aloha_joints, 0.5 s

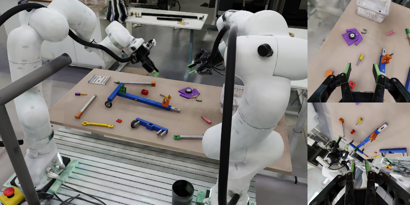R joints 12 -21 -2 -139 58 118 31, 435 -164 244, 5 78 -62, -73 -39 -55, 27. L joints -44 7 19 -119 -62 134 91, 533 37 146, 6 -70 -71, -95 -25 17, 57. Camera -731 -326 829, 80 24 -55, 29 -96 0
[-0.763, 0.123, 0.335, -2.084, -1.079, 2.340, 1.596, 0.69, 0.209, -0.365, -0.042, -2.423, 1.011, 2.051, 0.549, 0.33]

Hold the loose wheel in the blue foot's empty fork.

[-0.655, 0.447, 0.284, -1.749, -1.219, 2.066, 1.895, 0.68, 0.253, -0.310, -0.059, -2.481, 1.322, 2.108, 0.558, 0.33]
